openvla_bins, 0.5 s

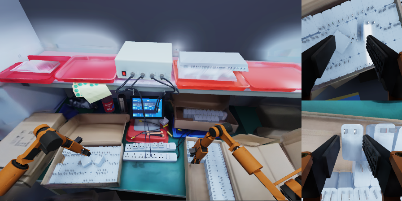R 265 371 912, -10 68 72, 5 -72 69, 34. L -366 290 798, 10 55 83, 94 23 -26, 46. Base. Camera 961, 0 -73 -68

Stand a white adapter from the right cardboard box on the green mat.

128 132 124 127 128 127 137 128 128 128 128 128 128 170 128 128 128
